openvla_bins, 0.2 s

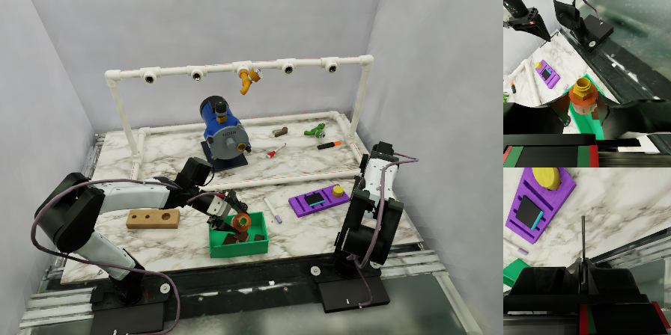R 322 139 985, 4 48 88, 92 32 -22, 5. L -31 157 911, 89 45 6, -41 85 -34, 52. Camera 886, 0 -72 -70

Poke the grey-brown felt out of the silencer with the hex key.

140 132 138 136 134 124 0 128 128 128 128 128 128 31
